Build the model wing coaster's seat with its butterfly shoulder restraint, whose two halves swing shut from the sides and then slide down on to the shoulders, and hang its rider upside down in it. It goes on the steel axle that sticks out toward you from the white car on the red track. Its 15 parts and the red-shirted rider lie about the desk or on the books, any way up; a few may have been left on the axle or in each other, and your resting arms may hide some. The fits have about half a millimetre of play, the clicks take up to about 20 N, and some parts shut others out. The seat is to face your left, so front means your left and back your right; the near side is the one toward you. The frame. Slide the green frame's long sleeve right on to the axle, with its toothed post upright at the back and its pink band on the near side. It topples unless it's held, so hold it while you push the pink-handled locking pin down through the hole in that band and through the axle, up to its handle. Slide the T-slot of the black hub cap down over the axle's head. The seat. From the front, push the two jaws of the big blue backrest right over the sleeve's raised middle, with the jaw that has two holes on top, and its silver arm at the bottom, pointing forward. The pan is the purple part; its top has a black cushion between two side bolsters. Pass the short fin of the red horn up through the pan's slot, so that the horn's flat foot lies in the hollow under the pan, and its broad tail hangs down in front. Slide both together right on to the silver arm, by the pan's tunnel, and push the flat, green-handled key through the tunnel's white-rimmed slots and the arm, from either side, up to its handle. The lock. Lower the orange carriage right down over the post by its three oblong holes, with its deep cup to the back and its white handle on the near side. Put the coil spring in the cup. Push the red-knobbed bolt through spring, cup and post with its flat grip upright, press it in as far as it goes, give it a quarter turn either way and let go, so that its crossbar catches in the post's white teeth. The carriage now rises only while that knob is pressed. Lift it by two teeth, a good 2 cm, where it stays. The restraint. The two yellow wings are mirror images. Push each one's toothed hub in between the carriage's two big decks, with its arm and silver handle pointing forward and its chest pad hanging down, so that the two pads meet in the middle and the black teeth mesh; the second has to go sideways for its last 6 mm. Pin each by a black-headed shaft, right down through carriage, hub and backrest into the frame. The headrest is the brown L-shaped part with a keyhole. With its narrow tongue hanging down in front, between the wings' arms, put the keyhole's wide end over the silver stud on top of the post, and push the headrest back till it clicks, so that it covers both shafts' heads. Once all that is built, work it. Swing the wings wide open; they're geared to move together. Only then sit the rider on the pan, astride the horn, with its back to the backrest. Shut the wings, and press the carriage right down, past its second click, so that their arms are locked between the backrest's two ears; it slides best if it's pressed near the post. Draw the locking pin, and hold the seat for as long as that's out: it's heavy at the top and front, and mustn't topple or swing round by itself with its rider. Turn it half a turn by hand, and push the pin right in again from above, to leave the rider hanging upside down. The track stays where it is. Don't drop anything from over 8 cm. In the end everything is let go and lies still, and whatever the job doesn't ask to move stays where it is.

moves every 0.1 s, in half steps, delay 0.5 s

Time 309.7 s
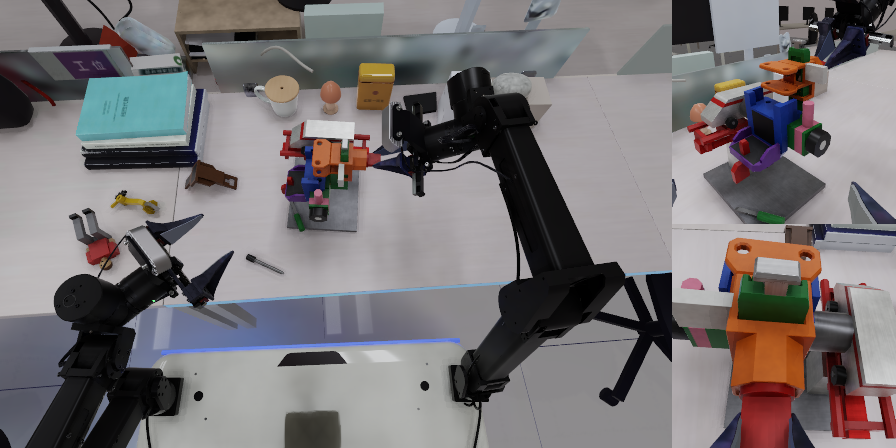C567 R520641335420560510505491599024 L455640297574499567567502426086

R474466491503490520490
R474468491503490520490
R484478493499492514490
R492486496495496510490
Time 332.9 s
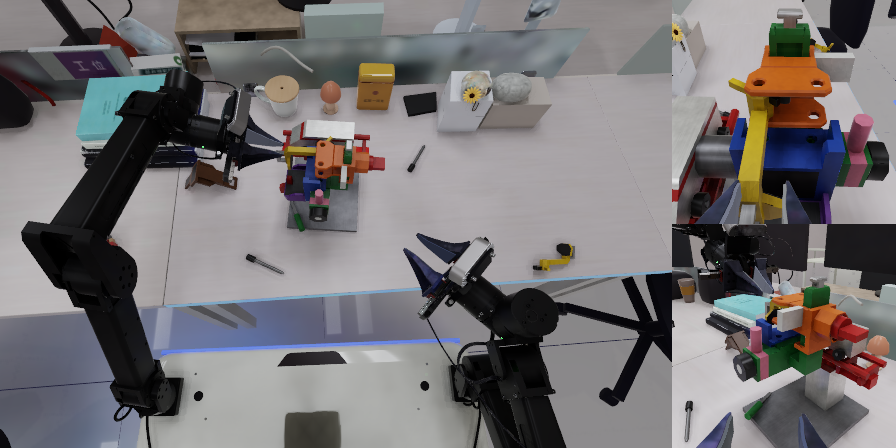C567 R534640294426499567567502574034 L476641338595531496495504400024

L475562477507504526500
L475558483507504524500
L473564485507506526500
L473566485505506526500
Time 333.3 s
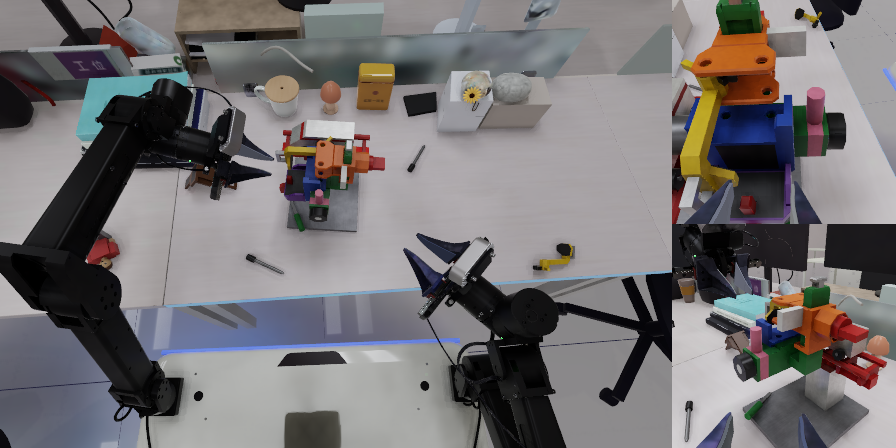C567 R534640294426499567567502574034 L473646328589545496491509401030

L469566482507508526500
L465566478507510526500
L467560480505510526500
L465560476503512526500
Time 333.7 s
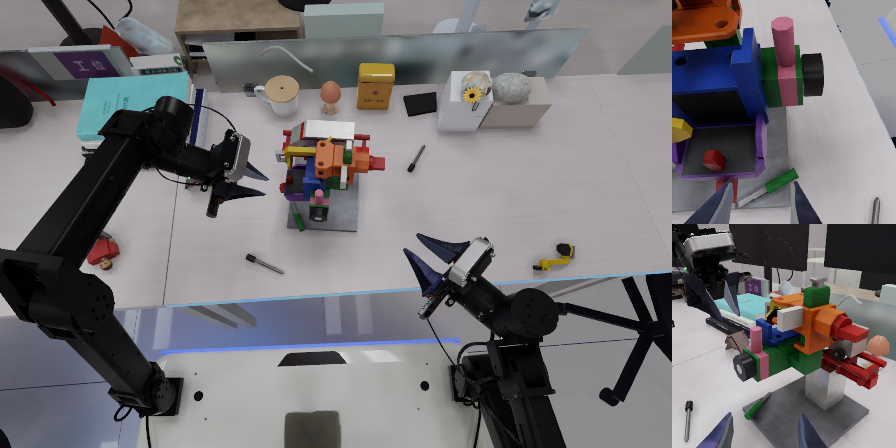C567 R534640294426499567567502574034 L469656324582557495487510401030

L461564472503514526500
L465556472503512524500
L465552474503512524500
L465546474501512522500
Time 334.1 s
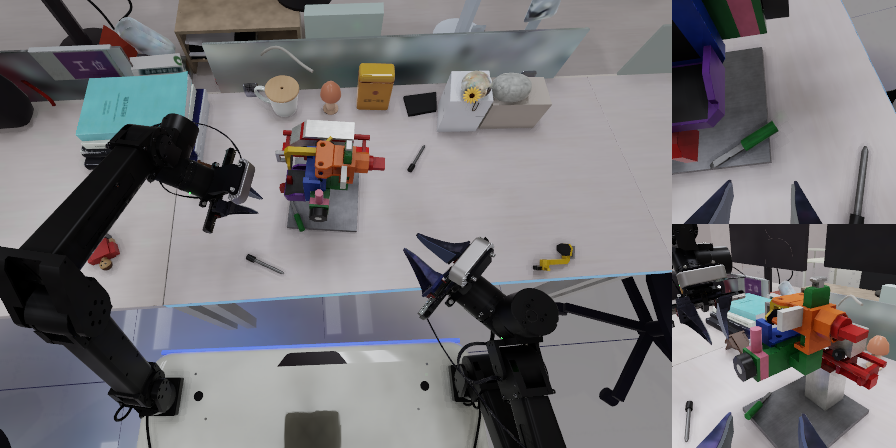C567 R534640294426499567567502574034 L463668320570571491478509403030

L467542474499512520500
L473532479499510516500
L479526483501510512500
L481522483499508510500
